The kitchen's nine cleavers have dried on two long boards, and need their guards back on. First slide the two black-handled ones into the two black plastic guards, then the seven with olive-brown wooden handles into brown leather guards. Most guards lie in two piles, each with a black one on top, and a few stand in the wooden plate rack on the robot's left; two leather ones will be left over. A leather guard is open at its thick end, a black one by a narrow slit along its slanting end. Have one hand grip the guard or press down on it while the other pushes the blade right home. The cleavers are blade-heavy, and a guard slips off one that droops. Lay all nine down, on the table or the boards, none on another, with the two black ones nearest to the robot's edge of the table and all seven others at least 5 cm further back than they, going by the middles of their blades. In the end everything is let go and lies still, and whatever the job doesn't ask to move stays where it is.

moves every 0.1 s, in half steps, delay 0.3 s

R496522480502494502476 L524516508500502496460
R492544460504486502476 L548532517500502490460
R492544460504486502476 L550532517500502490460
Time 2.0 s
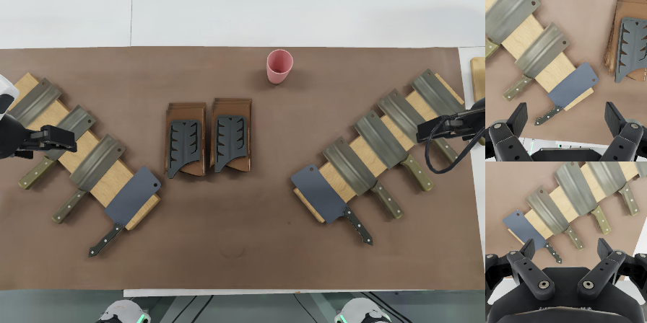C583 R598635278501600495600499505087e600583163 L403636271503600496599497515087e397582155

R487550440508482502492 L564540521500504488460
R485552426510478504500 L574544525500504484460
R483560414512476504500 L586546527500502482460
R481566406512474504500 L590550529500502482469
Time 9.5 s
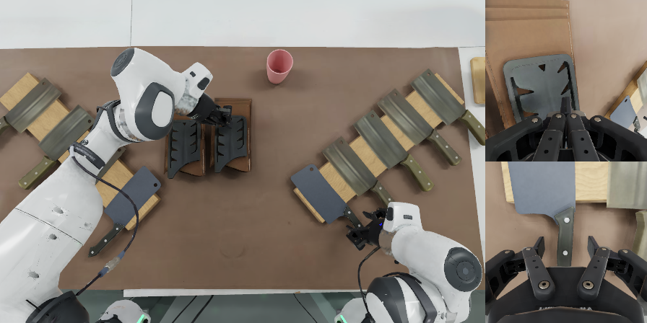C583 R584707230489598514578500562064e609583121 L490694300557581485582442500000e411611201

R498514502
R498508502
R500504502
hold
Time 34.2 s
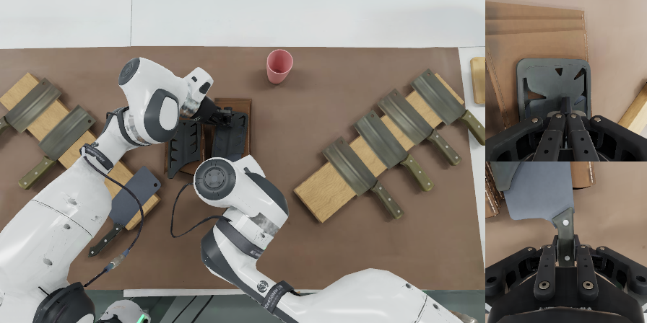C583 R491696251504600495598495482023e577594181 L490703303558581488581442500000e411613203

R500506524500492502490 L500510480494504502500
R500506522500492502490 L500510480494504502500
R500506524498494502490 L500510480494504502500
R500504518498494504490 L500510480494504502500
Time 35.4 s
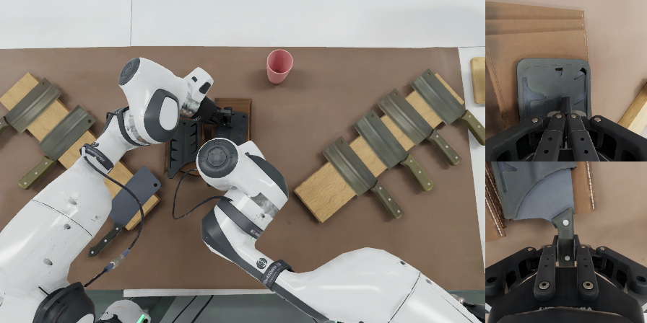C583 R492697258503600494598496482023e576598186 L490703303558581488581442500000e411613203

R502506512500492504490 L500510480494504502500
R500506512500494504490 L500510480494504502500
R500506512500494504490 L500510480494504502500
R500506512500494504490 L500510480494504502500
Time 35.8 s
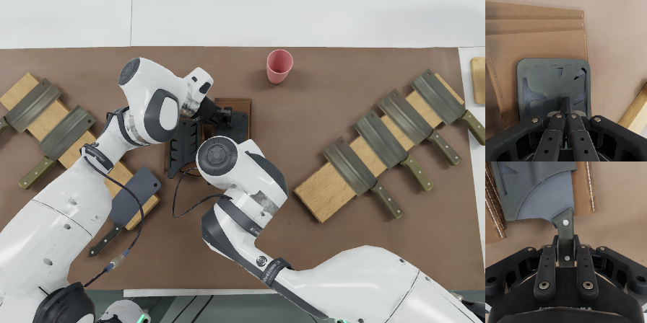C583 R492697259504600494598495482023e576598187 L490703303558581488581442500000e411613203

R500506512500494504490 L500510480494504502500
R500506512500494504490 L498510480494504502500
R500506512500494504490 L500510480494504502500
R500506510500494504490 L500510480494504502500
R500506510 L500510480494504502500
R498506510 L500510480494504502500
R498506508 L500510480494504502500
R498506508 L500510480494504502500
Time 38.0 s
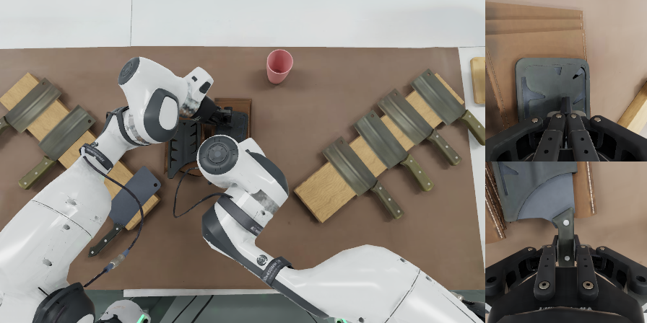C583 R492697259504600494599495484023e576598187 L490700303558581489581441500001e411612202

R500502494518502498490 L429432453504508510540
R502488488522504498490 L427448437504510512538
R506474488526504498490 L425460427506512514525
R508462486532504498490 L417466415508514516513
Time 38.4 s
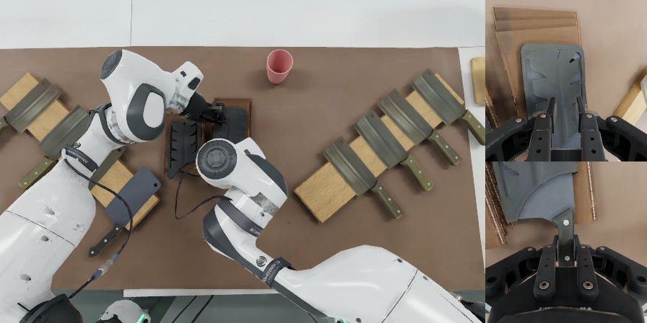C583 R492699262505600501599495486023e575598186 L482692301557582489582443496044e408606197

R510460482528504498490 L425466425508512516500
R514454480524506498490 L421464425510512518500
R514450480522506498490 L419464423510512518500
R514448484522506500490 L413466419512514520500
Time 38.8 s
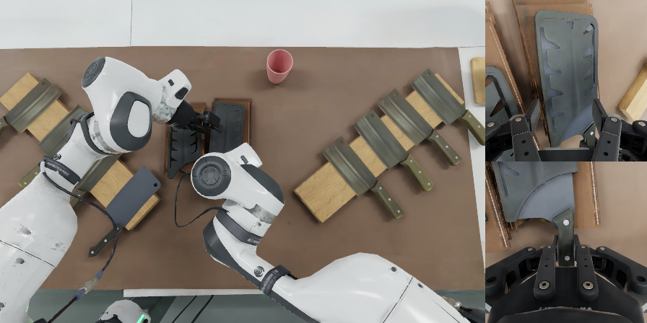C583 R491698263506599512599496486023e575596183 L474690292553584488583446490063e405599190

R514452484518506500490 L425468431510512518500
R514460482514506500490 L423466429512512518500
R514466484510506500490 L419466427512512518500
R512470484510506502490 L413468421514512518500
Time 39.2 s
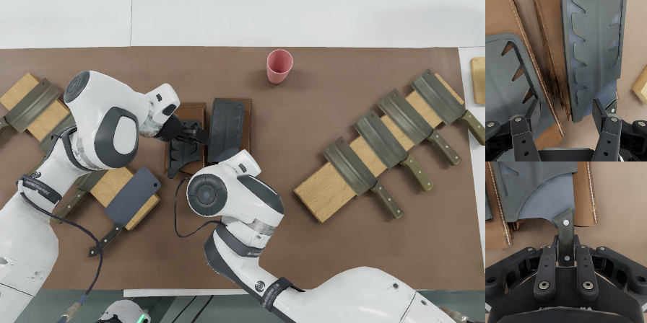C583 R491696263507598518599496486023e575594181 L466689284549586487585450483063e404593182

R510470484510506502490 L425470433512510516500
R510470484510506502490 L423470429512510518500
R510468484508506502490 L421470425512512520500
R510468484508506502490 L415470421514514520500
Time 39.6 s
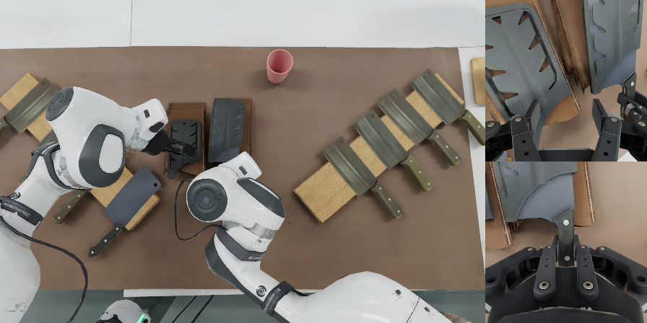C583 R491695263507598519599496486023e576594180 L457687275544589489586455476063e402588171

R510468484508506502490 L427470433512512518500
R510468484508506502490 L423474431512510518500
R510468482508506502490 L421478427512512518500
R510468482508506502490 L415482423514514518500
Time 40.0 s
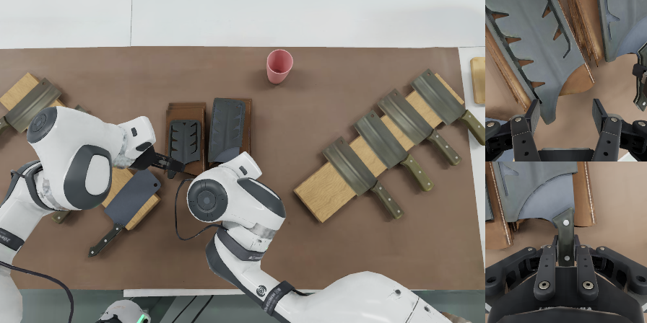C583 R491695263507598519599496485023e576593179 L448686266538592490586461468063e401584161

R510468484508504500490 L425482433512510516500
R508472486506504500490 L425484431512510518500
R506474488506504500490 L421486429514512518500
R506476490506504500490 L417488423514514520500
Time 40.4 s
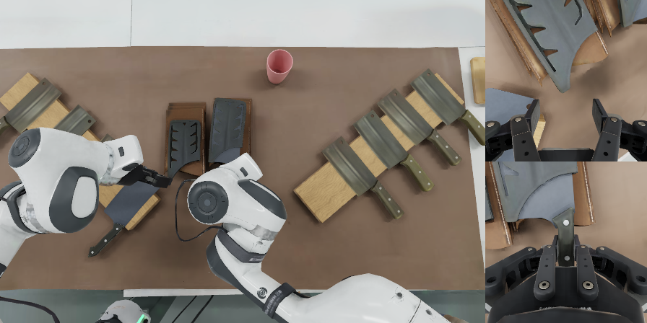C583 R492694262507598520599496485023e576593179 L439687257533594492586466462063e400582151

R508476490506504500490 L427486435512510518500
R508476490506504500490 L427484431512510518500
R508476490506504500490 L423486429514512518500
R506476490506504500490 L417488423514512518500
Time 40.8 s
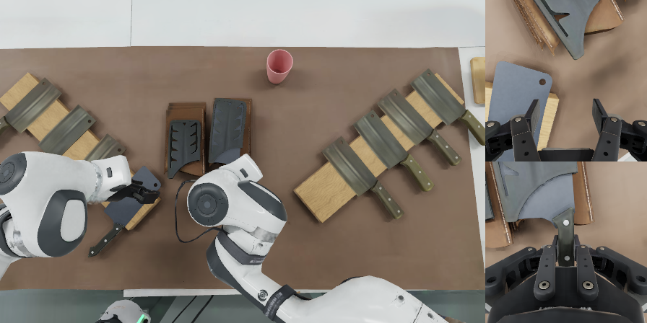C583 R492694262507598520599496485023e576593178 L431688249529596493585472456063e399581142

R506476490506502500490 L427486435514510516500
R506478490 L427486433514510518500
R506482490 L423488431514512518500
R506484492 L417490425514512520500
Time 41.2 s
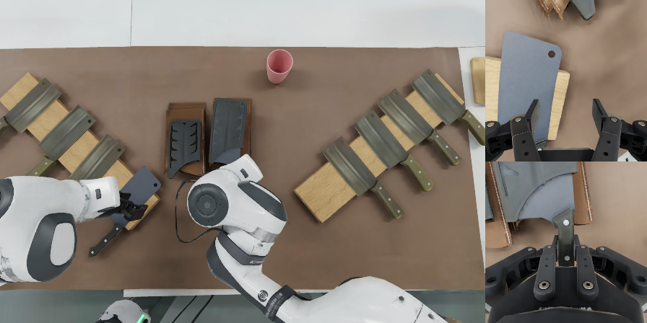C583 R492694262507598520599496484023e576593178 L423690241524597496583477450063e399581132

R506484494 L429488437514510516500
R506484494 L429486435514510518500
R506484494 L425488433514510518500
R504484494 L425488433514510518500
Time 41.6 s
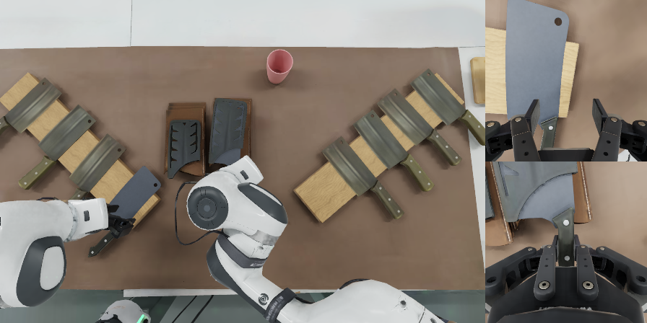C583 R492693261507598521599496484023e576592177 L413691231518598499581484443063e398584119

R504484494 L425496433514510518500
R504484494 L429500437514510518500
R504484494 L437502445514508516500
R504484494 L454496461512504514500
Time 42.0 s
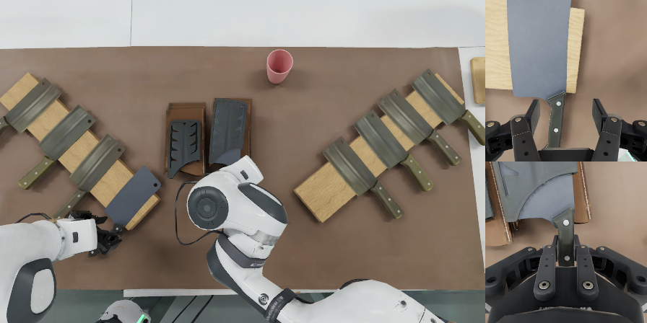C583 R492693261507598521599496484023e576592177 L406693224514599501578490439063e399587109

R504486494 L466500474510502512500
R504490496 L474506486508500510500
R502496498 L476510492506500510500
L478510494506500510500
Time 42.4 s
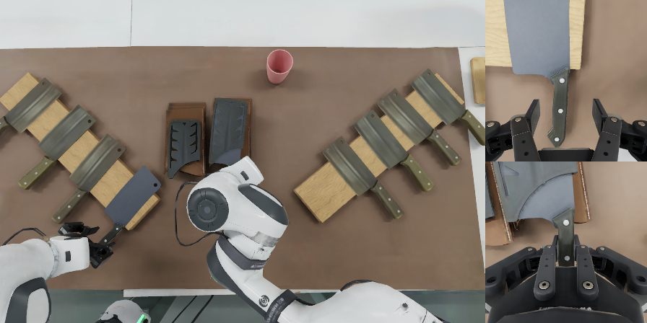C583 R492692261507597522599496484023e577591176 L401696217511599504576494436063e399590101

L478506496504500510500
R498504502 L480504498504500508500
R498504502 L482504500504500508500
R498502502 L484504502502500508500
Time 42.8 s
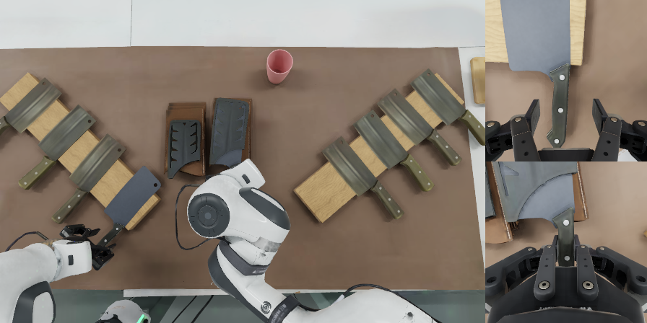C583 R493691260508597522599496483023e577591175 L400699216511599506576496436063e399591100

R496502502 L486504502502500508500
R496502502 L486500502502500508500
R496502502 L488496504502502508500
R496502502 L488492504500502508500
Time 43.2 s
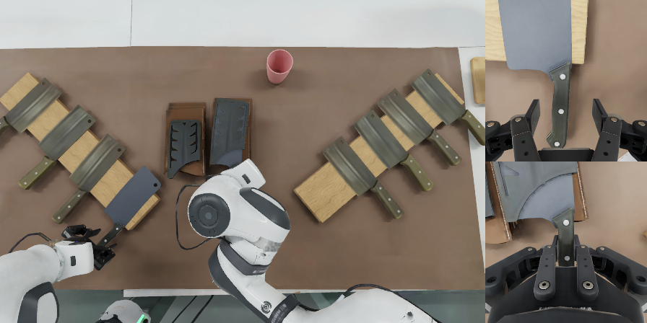C583 R493691260508597522599496483023e577591175 L399702216510599507576497436063e399591100

R496502502 L488490504500500508500
R496502502 L488490504500500508500
R496502502 L488488504502500508500
R496502502 L488488504502500508500
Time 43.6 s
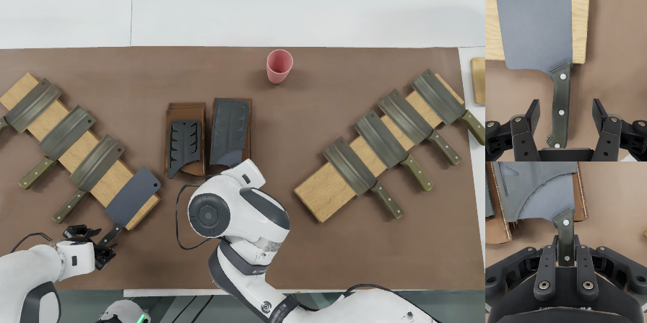C583 R493691260507597522599496483023e577591175 L399702216510599507576497435063e399591101

R498502502 L488488504502500508500
R498502502 L488488504502500508500
R498502502 L488488504502500508500
R498502502 L490488502
R498502502 L494488502
R498502502 L498488502
R498502502 L498488502
R498502502 L498488502
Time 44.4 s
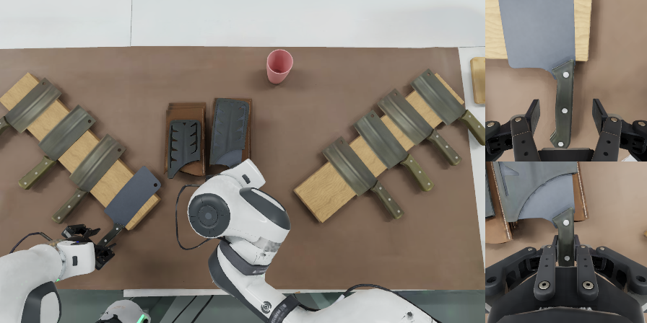C583 R493691260507597522599496483023e577591175 L398702216508599507575499434063e399591101

R496502502 L498488502
R496502502 L498488502
R496502502 L498488502
R496502502 L500490502
R496502502 L500492498
R496502502 L502496496
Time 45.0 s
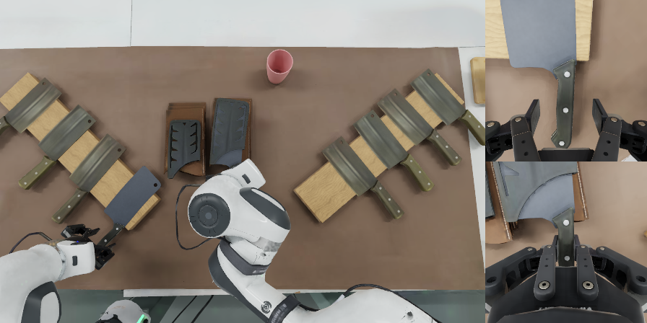C583 R493691260507597522599496483023e577591175 L398702217507599507576499435063e399591101

R496502502 L502496496
R496502502 L502498494
L502498494
L502498494
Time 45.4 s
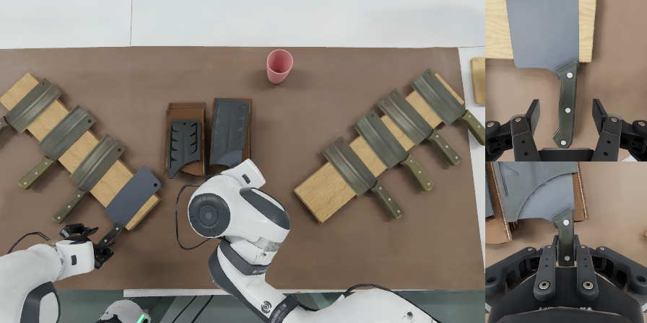C583 R493691260507597522599496483023e577591175 L398701217507599508576500435063e399591100

L502498494
L502498494
L502498494
L502500494
L502500496
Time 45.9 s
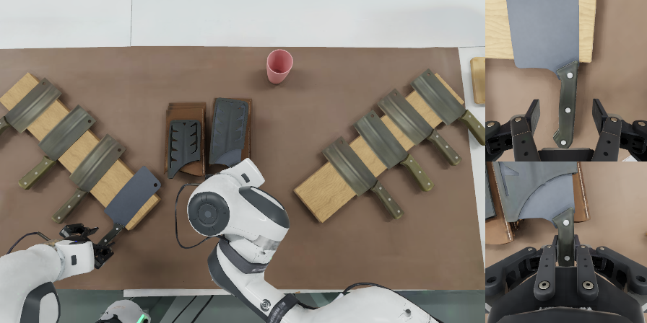C583 R492691261507597522599497483023e577591176 L398701217507599508576500435063e399591100

hold
hold
hold
hold
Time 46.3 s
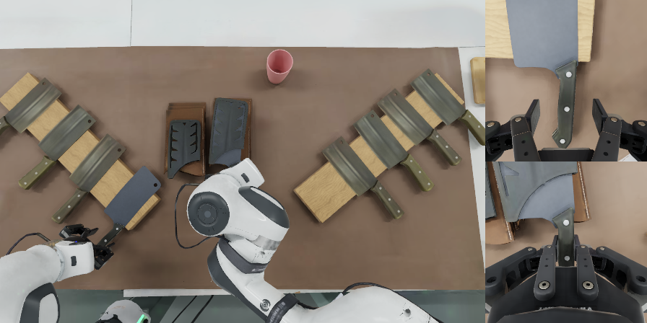C583 R492691261507597522599497483023e577591176 L398700217507599508576500435063e399591100

hold
R518494494 L500514500
R534490490500496500490 L502526500
R562486479500492500490 L502534502
R590480471500488500490 L502538504
R598478463500486502490 L504538508
R607476455498486502490 L504536510
R611480449498486504490 L504534512
